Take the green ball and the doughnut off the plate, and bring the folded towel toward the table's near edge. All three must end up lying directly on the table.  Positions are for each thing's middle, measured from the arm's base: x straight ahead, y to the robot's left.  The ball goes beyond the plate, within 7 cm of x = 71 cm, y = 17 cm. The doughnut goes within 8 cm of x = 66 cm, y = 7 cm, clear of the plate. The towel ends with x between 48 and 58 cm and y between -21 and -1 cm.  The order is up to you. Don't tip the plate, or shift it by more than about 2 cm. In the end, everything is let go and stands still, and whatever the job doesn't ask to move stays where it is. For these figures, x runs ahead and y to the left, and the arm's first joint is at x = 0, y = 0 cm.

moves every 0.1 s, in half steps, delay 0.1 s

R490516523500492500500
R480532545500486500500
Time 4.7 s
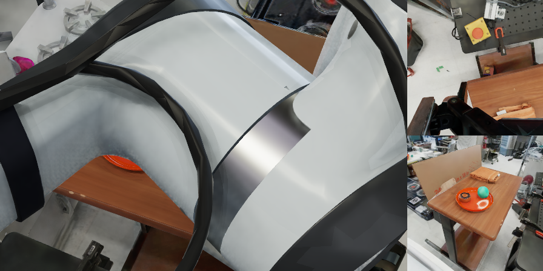C556 R523628297495600500417496555090e437558218

R470546568500478498500
R473542564500480500500
R470544568502478500500
R472546570502478500500
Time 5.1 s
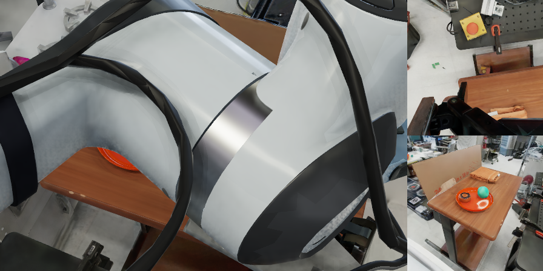C556 R519634305496600499412497548090e439557220

R469550576504476501500
R473540564502480500500
R472542566502478500500
R472544570502478500500
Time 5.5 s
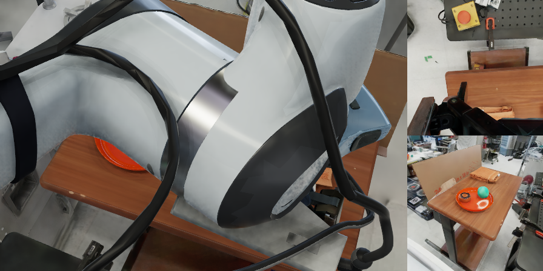C556 R515641315497600499408498539090e442555224

R468550578504474501500
R473542564502480502500
R472544566502478502500
R472544570502478502500
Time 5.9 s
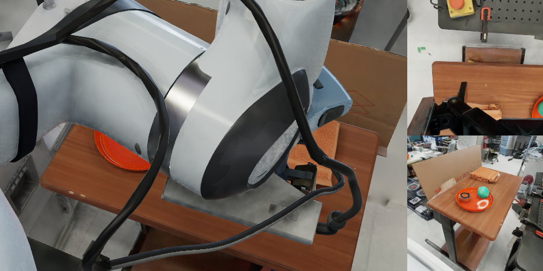C556 R511648324497600499404498529090e446554229

R468548578502476500500
R473540564502480502500
R472542568502478502500
R471544572502478502500
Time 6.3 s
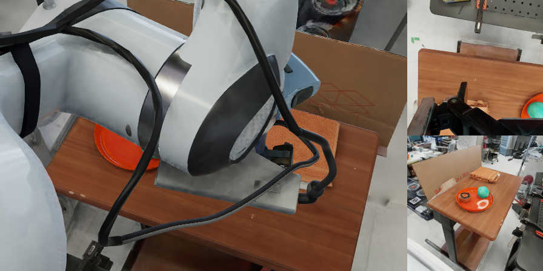C556 R506655334498600499402498517090e449553236

R470548580502476500500
R476538569502480500500
R475540573502478502500
R475540577502478502500
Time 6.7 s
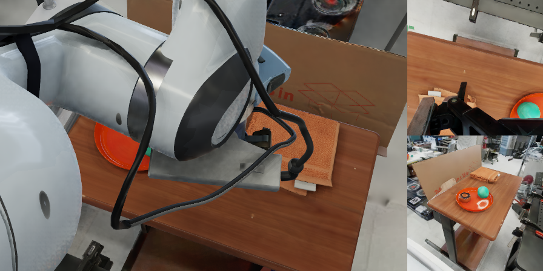C556 R502662343499600499400499507090e452552244

R473544585502476502500
R477536573502480502500
R477540575500478502500
R474542579500478500500
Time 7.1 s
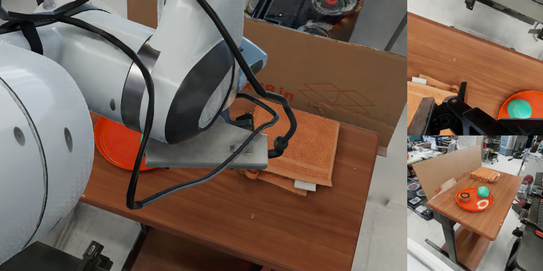C556 R498668352499600499400499497090e454552253

R471546588502476500500
R475540575502480502500
R475542577502478502500
R476544579502478502500
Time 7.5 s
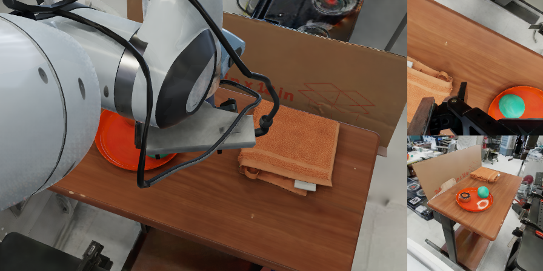C556 R494674360500600499401499488090e455554262

R473548587502476502500
R475540575502480502500
R474544579500480502500
R474546583502478500500
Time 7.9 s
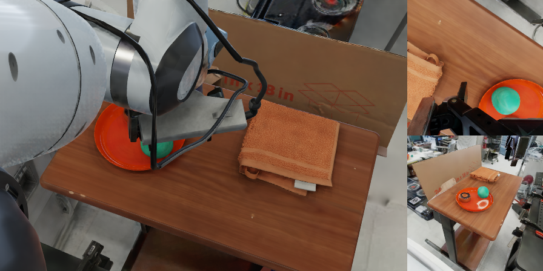C556 R490681370500600499403500476090e457557272

R471548586502476500500
R475540577502480502500
R478538569502482502500
R483532564502484502500
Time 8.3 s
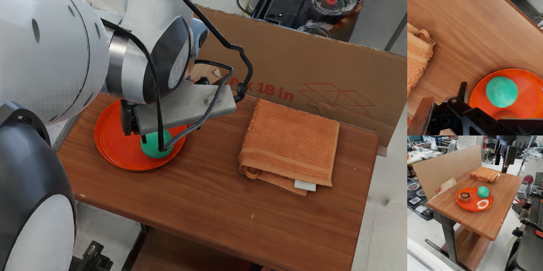C556 R486687378500600499405500468090e458560280

R484528558502484502500
R485524552502486502500
R486520546502488502500
R489516541502490500500
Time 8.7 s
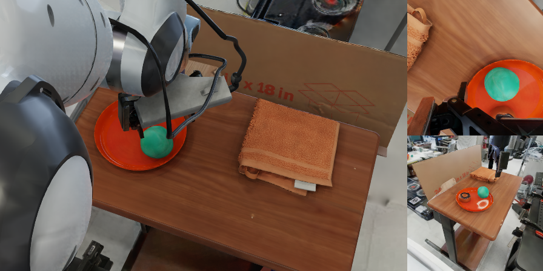C556 R484691384500600499408500462090e458563286

R490512537502492500500
R492510533502492500500
R493510531502492500500
R493510531502492500500
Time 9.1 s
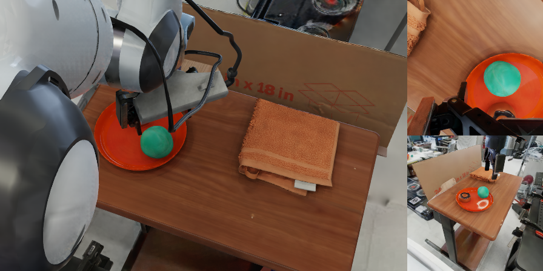C556 R482693387500600499409500459090e458565289

R495508528502494500500
R496506524
R499502518
R499500516
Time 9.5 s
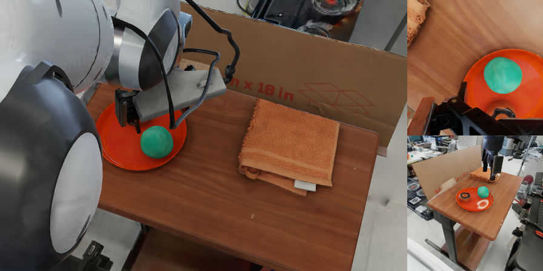C556 R482693388500600499409500458090e458565290

R500500514
R498500512
R499502508
R499502506
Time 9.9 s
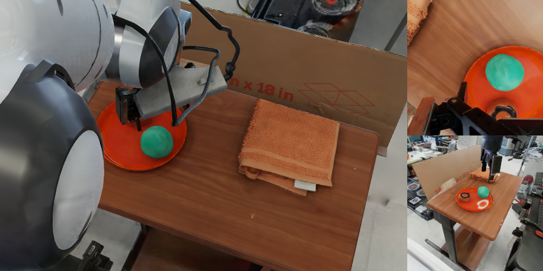C556 R482693390501600500410500457090e459566291

hold
hold
hold
hold
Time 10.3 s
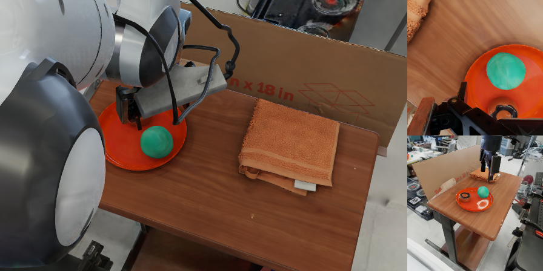C556 R482694391500600500410500457090e459567292

hold
R486526498
R474550500
R468562499
R474570496
R485564493
R493556493
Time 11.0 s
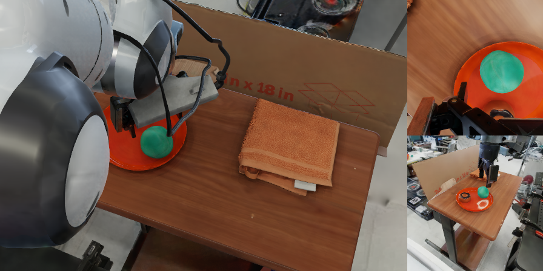C556 R478704391500600500411500455090e459570296

R497544493
R497534493
R497526493
R497522493
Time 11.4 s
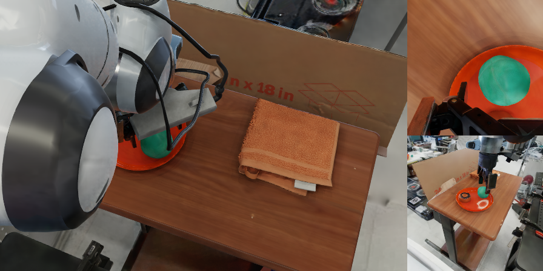C556 R478710391500600500411500455090e459572299

R497520493
R497516495
R497516495
R497516495
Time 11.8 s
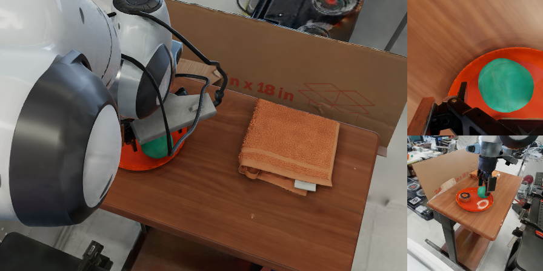C556 R478712391500600500411500455090e459573301

R497512495
R497508495
R497504495
R497500495
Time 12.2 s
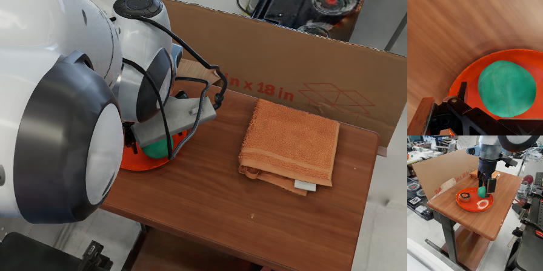C556 R478714391500600500411500455090e459574301

R497500495
R499500496
R499500496
R501500496
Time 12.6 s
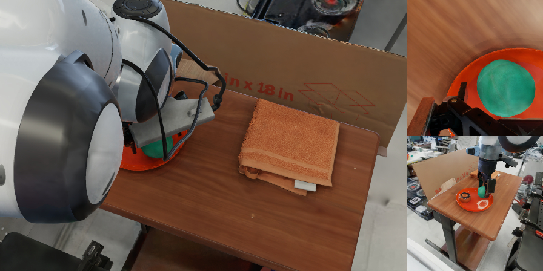C556 R477714391500600500410500457090e459574301

R501498496
R501498496
hold
R502496498
R502496498
R502496498500500500460
R502496498500500500460
